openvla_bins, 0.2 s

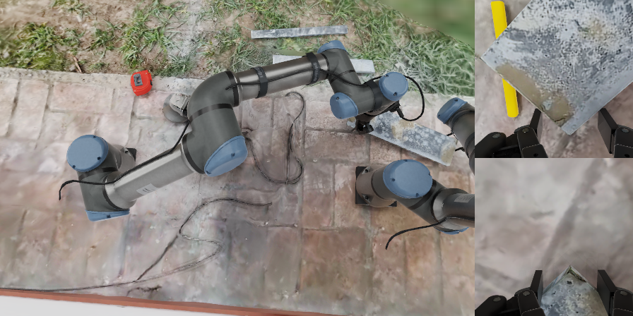R 787 -59 1124, 0 21 98, 38 90 -19, 54. L 413 -130 1129, -1 21 98, 39 90 -19, 55. Camera 1122, 1 -21 -98

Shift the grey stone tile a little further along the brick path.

134 134 129 128 128 128 131 134 135 130 128 128 128 132
